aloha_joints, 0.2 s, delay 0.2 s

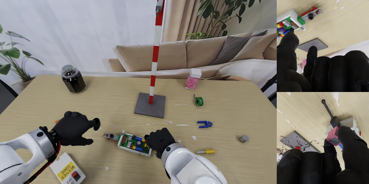R joints -101 -62 57 -123 -93 3 42, 340 -82 91, -3 24 -97, -99 -12 0, 20, tips 12 -134 201, 20 -153 190, -4 -128 129, 4 -129 100, 23 -132 101. L joints 113 -61 -93 -129 67 -22 -29, 360 162 177, -4 -42 -91, 98 -21 6, 30, tips -17 140 196, -4 172 188, -21 139 96, -6 135 87, 10 128 81. Camera 161 -12 621, 68 1 -74, 0 -100 -1
[1.966, -1.060, -1.621, -2.248, 1.173, -0.379, -0.514, 0.32, -0.017, 0.140, 0.196, -0.004, 0.172, 0.188, -0.021, 0.139, 0.096, -0.006, 0.135, 0.087, 0.010, 0.128, 0.081, -1.761, -1.085, 0.987, -2.146, -1.621, 0.044, 0.739, 0.21, 0.012, -0.134, 0.201, 0.020, -0.153, 0.190, -0.004, -0.128, 0.129, 0.004, -0.129, 0.100, 0.023, -0.132, 0.101]

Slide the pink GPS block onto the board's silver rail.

[2.034, -1.035, -1.711, -2.259, 1.152, -0.430, -0.436, 0.32, -0.017, 0.140, 0.196, -0.004, 0.172, 0.188, -0.021, 0.139, 0.096, -0.006, 0.135, 0.087, 0.010, 0.128, 0.081, -1.697, -1.221, 0.838, -2.039, -1.733, 0.059, 0.739, 0.00, 0.012, -0.134, 0.201, 0.020, -0.153, 0.190, -0.004, -0.128, 0.129, 0.004, -0.129, 0.100, 0.023, -0.132, 0.101]
